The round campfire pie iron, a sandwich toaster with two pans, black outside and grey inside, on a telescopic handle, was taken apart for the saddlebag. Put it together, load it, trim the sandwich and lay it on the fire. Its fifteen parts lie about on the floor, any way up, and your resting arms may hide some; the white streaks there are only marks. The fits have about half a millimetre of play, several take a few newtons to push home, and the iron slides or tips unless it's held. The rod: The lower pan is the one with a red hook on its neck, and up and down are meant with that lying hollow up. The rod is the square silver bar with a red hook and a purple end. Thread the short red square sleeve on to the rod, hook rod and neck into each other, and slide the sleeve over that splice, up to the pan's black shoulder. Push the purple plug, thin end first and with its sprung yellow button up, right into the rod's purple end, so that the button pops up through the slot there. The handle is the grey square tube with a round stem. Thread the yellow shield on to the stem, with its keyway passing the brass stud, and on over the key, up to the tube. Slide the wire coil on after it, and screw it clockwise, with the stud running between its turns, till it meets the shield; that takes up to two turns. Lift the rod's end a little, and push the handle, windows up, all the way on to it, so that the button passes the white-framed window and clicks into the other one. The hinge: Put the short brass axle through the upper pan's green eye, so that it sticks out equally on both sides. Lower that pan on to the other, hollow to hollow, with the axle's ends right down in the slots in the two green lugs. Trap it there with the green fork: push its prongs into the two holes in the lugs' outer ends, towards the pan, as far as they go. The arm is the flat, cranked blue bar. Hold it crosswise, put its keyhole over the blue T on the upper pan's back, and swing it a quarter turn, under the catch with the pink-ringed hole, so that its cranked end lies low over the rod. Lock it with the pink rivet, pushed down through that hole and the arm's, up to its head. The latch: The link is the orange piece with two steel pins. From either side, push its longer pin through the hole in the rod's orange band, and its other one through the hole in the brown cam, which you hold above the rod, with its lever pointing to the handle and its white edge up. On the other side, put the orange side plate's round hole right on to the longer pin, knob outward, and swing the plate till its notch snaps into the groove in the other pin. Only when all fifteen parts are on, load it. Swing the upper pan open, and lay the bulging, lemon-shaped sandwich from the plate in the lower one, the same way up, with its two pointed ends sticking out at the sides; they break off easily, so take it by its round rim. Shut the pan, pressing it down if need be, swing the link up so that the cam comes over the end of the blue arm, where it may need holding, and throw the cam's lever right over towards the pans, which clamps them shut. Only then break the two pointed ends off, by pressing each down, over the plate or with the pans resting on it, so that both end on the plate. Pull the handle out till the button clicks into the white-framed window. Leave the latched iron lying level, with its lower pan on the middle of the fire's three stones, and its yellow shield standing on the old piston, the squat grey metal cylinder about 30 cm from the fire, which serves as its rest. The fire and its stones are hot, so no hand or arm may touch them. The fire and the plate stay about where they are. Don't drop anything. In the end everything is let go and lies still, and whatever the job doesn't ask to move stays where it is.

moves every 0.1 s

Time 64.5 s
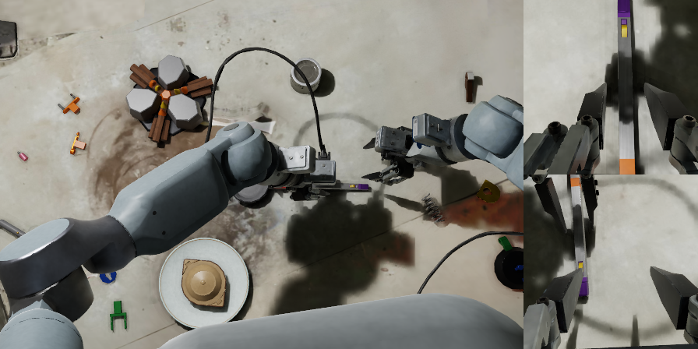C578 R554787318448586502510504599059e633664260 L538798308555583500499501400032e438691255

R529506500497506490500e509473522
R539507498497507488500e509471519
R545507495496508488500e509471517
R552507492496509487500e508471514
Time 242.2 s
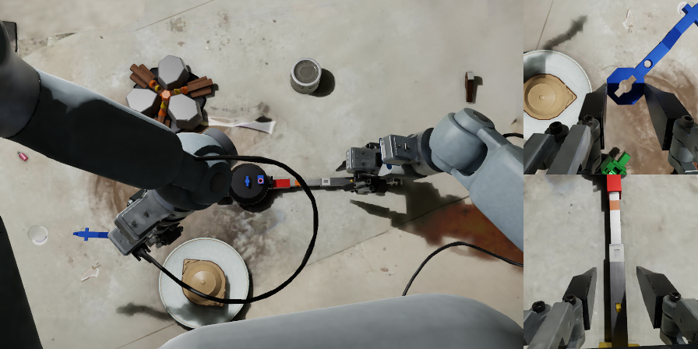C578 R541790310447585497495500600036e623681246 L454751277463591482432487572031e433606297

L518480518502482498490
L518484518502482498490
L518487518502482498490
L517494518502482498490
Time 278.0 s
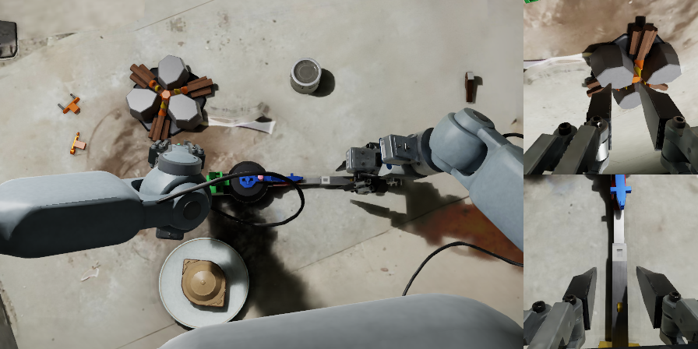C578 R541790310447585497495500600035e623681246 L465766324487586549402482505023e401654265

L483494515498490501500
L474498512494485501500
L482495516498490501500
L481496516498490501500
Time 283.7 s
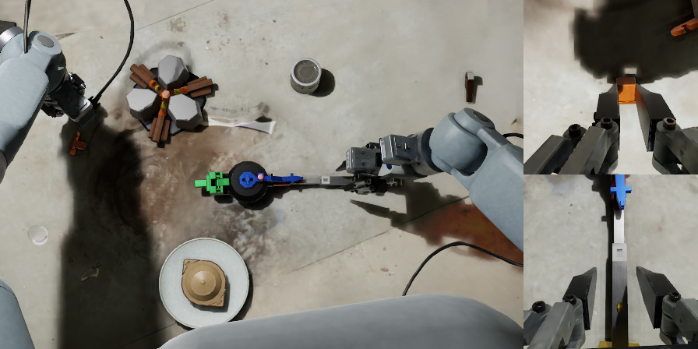C578 R541790310447585497495500600035e623681246 L407799347492599509434501425014e416665272

hold
hold
hold
R500504502499502500500 L502493501
R499508504499503500500 L504485502
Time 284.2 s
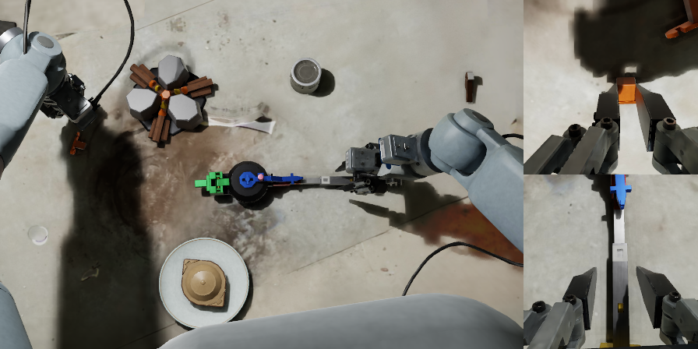C578 R541791310447585497496501600035e622682247 L407797346491599508434500425014e414664271

R498511504 L507478506
R496512502 L510475507
R496510500 L510476506
R497507500 L507480505
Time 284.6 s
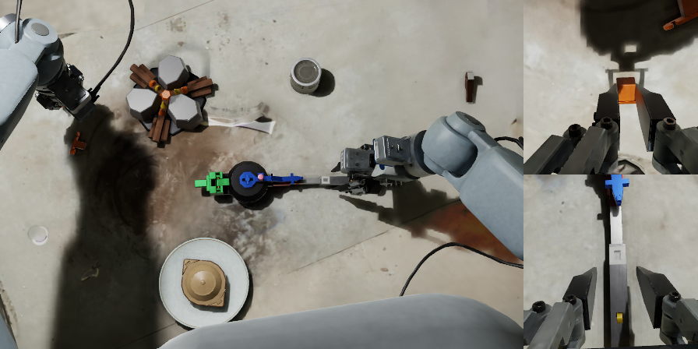C578 R539795310447585497498502600035e620684247 L409789348491599508434500425014e409660269

R498505501 L505484504
R498503501 L503488503
R498503500 L503490502
R498503501 L502491502
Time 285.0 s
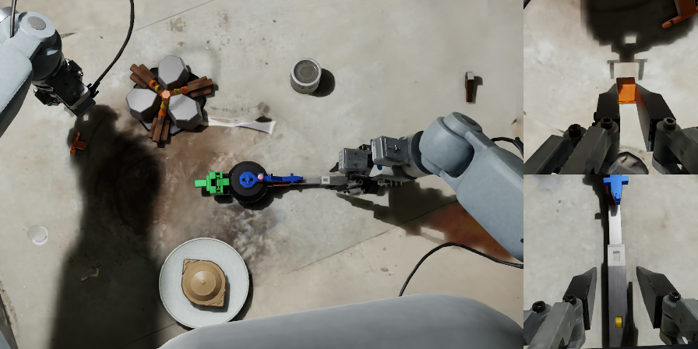C578 R539796310447585498498502600035e619684247 L410784348491599508434501425014e406657269

R498503500 L501491502
R498503500 L501490502
R498503500 L501491502
R498503501 L501492503
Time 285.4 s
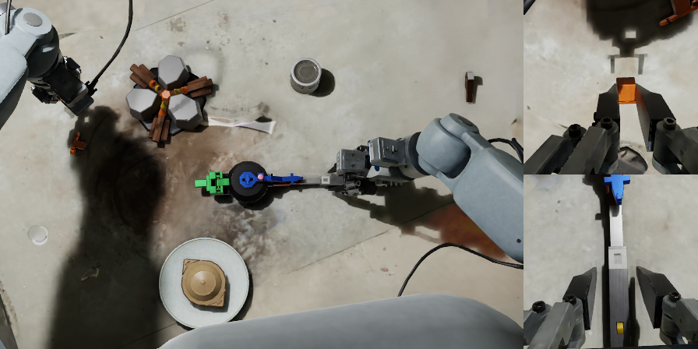C578 R538798310447585497498502600035e618685248 L410781348491599508434501425014e404656268

R499502501500500500465 L501494502
R500501501500500500465 L501497502
R500500500501500500477 L501498502
R500500500501500500486 L501499502
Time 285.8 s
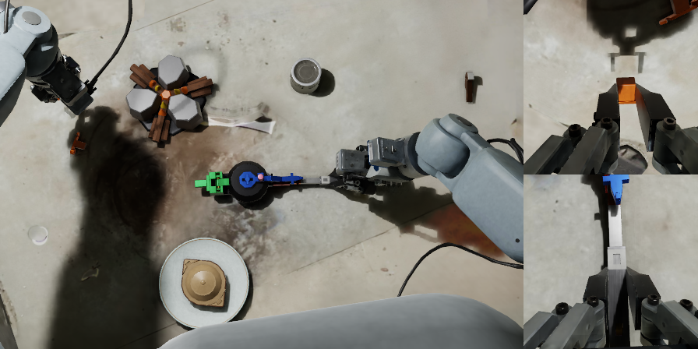C578 R538798311447585498498501600015e617685248 L410781348491599508434501425014e404655268

R500500500500500500486 L501499502
R500500500500500500486 L501499502
L501499502
L501499502
L500499502
L500499501
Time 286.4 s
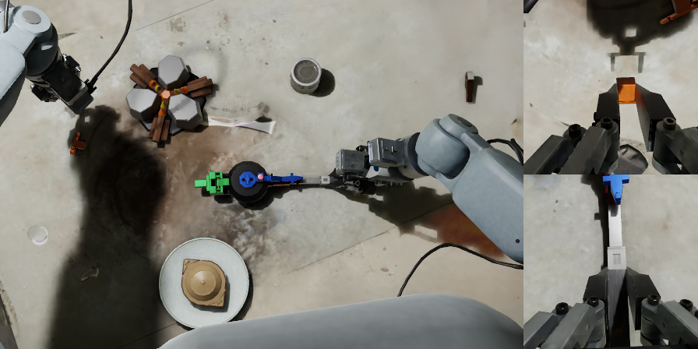C578 R538798311447585498498501600015e617685248 L410780349491599509434501425014e404655268

hold
hold
L511498505502502499490e501498502
L539494518507508497490e502492507
L577489527513516493490e504485513
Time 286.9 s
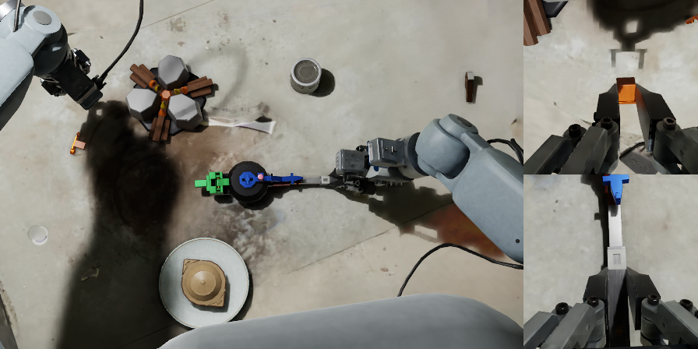C578 R538798311447585498498501600015e617685248 L419779355495598517429509430014e404653270

L612484522516522489490e506479518
L628481501515526486490e506474520
L628480475513528485490e506471519
L612480452510526485490e506471517
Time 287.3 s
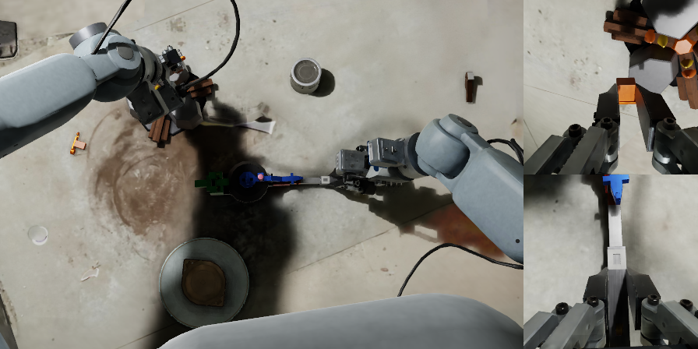C578 R538798311447585498498501600015e617685248 L469770357524590537415538463014e407643277

L590482439507522486490e505473514
L562486441504517489490e504478510
L535492458501510494490e503486506
L513497481500504498490e502494503
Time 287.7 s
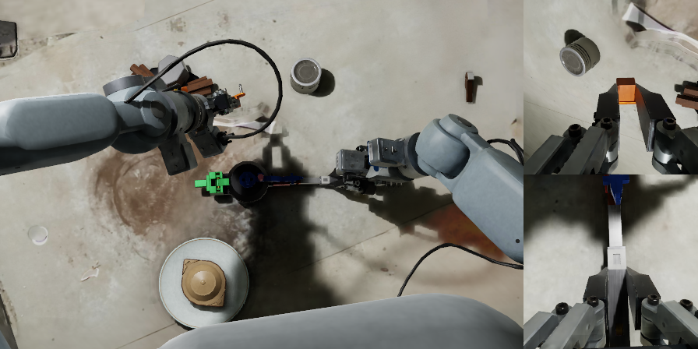C578 R538798311447585498498501600015e617685248 L492765340542583536416551482014e408635281

L504499495
hold
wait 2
L509507487500502498490e503506500
L531523456500505494490e508523499
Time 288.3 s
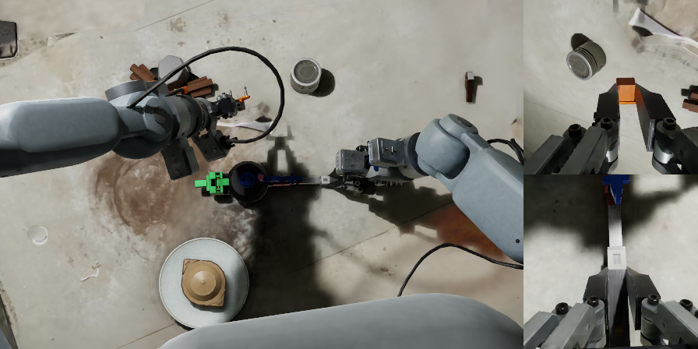C578 R538798311447585498498501600015e617685248 L496766337546581537417554486014e409638281

L556537415500508490490e514542495
L570535386499510486490e518552491
L566521387498510484490e516548488
L543508421498507489490e511532490
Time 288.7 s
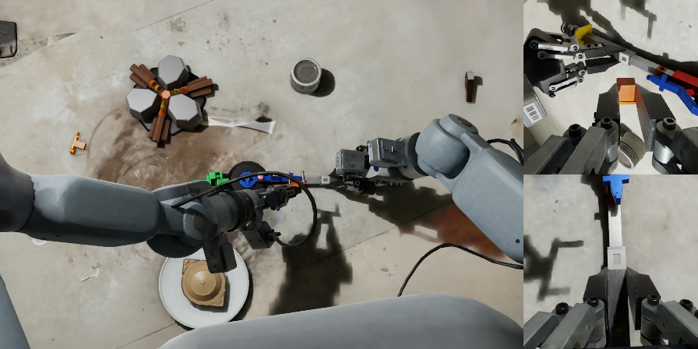C578 R538798311447585498498501600015e617685248 L523776299565570531428569496014e415654279

L517503466499502496490e504513495
L504500495
hold
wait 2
L500511500
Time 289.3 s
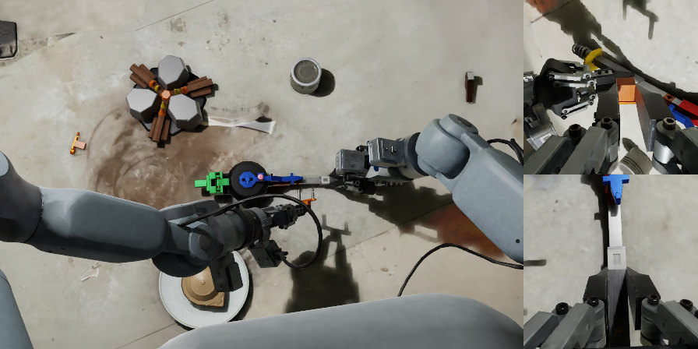C578 R538798311447585498498501600015e617685248 L526777295567568531429571497014e416658277

L501522500
L499528501
L498525504
L498516504
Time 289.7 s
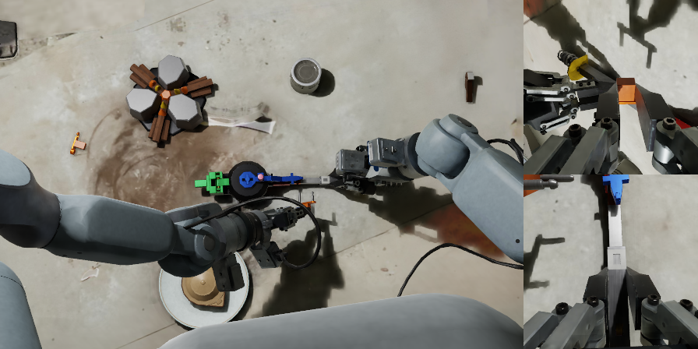C578 R538798311447585498498501600015e617685248 L526786295567568530429571497014e420663276

L499513504
L500512505
L499512505
L498507504
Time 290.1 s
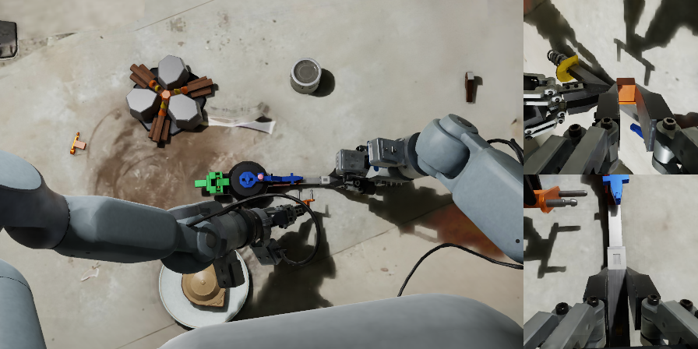C578 R538798311447585498498501600015e617685248 L526790297567568530429571497014e422666275

L499506503
L500506503
L499507503
L499508503
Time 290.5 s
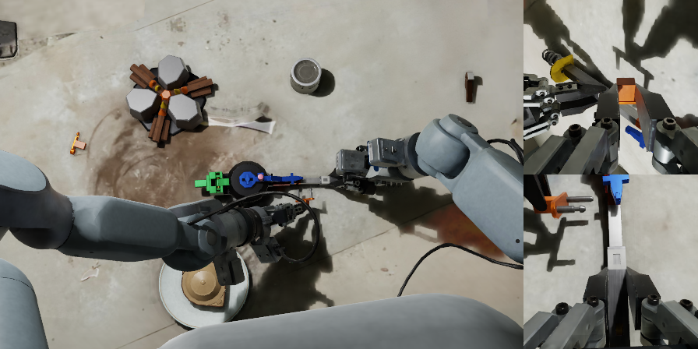C578 R538798311447585498498501600015e617685248 L526793298567568530429571497014e423667275

L499508504
L500505503
L499502502
hold
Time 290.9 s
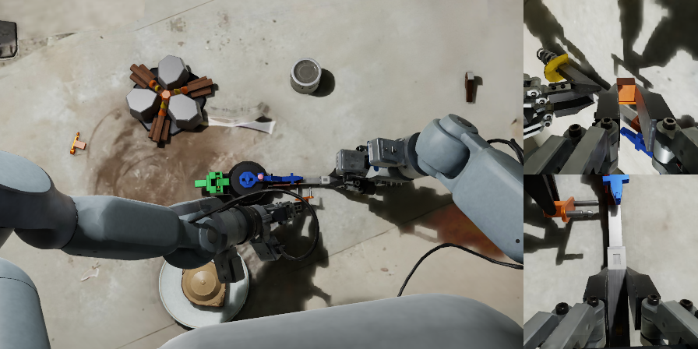C578 R538798311447585498498501600015e617685248 L526794299567568531429571497014e424668275

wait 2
R500500501500499500490 L500500501500499500490
R500500502500498500490 L501500502500498500490
R500500502500497500490 L501500503501497500490
R500500503500497500490 L501499503501497500490
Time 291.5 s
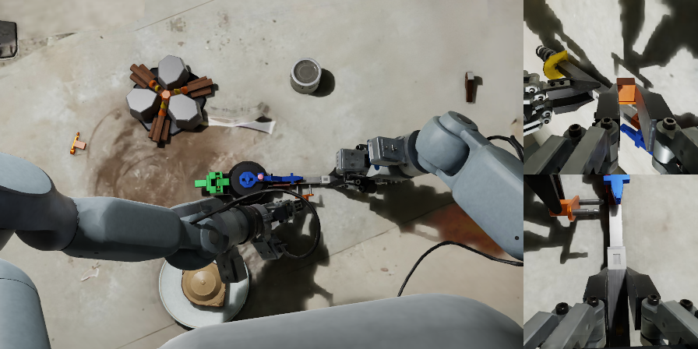C578 R538798311447585497495501600015e617685249 L526794300566568533429571495014e424668274

R500500502
hold
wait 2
L500500502
L500500504
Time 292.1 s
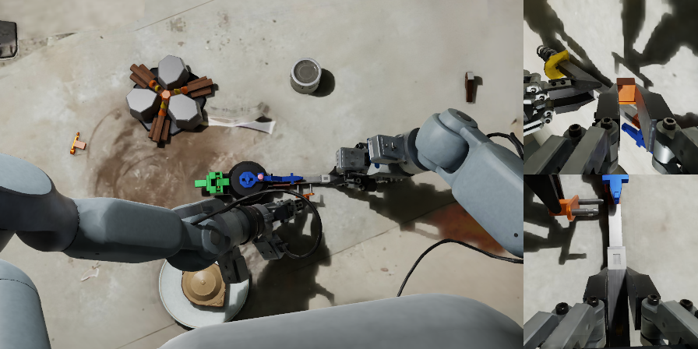C578 R538798311447585496494501600015e617685250 L527794300565568534429571495014e424669274

L500500505
L500500506
L500500506
L500500506
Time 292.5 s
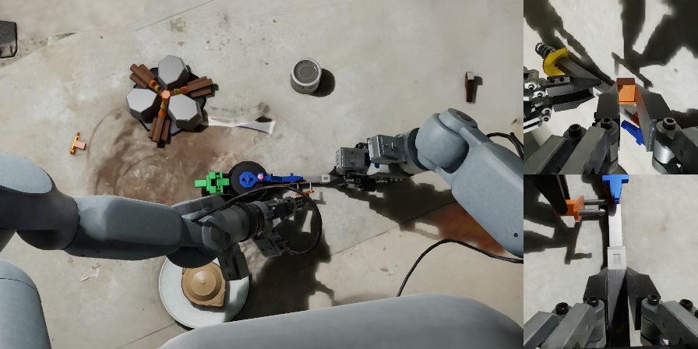C578 R538798311447585496494501600015e617685250 L527794301565568534429571494014e424668275

L500500506
L500499507
L500499507
L500500506
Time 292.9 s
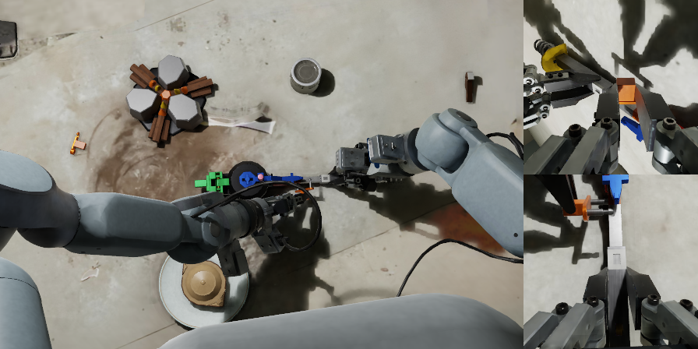C578 R538798311447585496494501600015e617685250 L526794303565568534429571494014e425668275

L500500505
L500500503
L500500502
L500499502
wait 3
L500500504
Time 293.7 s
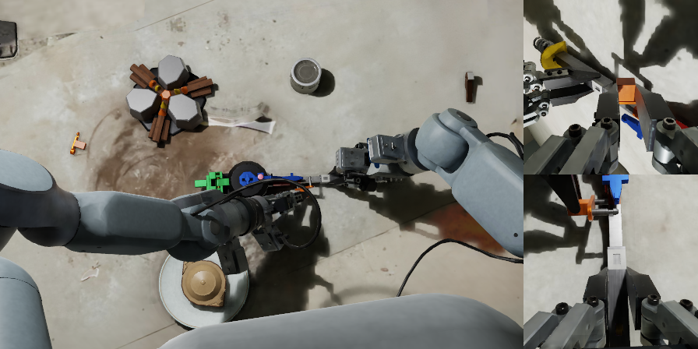C578 R538798311447585496494501600015e617685250 L526794304565568533429571495014e425668275

L500500507
L500500509
L500500508
L500500505
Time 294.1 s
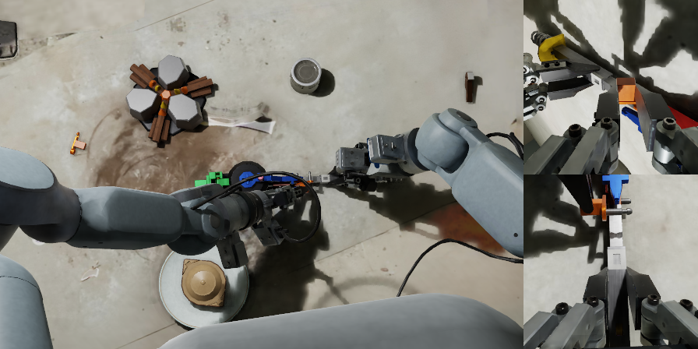C578 R538798311447585496494501600015e617685250 L526794306565568534429571495014e425668276

L500500502
hold
hold
R500500500500500500514
R500500500500500500514
